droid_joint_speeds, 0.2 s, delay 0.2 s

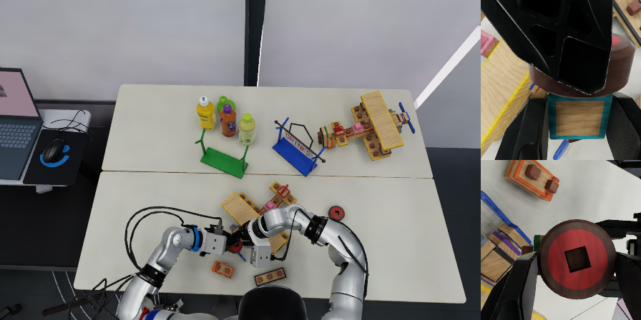R joints -85 -30 67 12 -8 -43 52, 226 78 147, -19 61 -77, -15 75 64, 52. L joints -24 69 -17 -16 -23 1 -65, 235 100 123, 9 -76 -64, -94 14 -31, 31. Camera 41 49 1048, 44 2 -90, 2 -100 -2

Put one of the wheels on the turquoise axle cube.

[-0.01, -0.05, -0.01, -0.06, 0.04, 0.02, 0.02, 0.55, 0.00, 0.00, 0.00, 0.00, 0.00, 0.00, 0.00, 0.80]
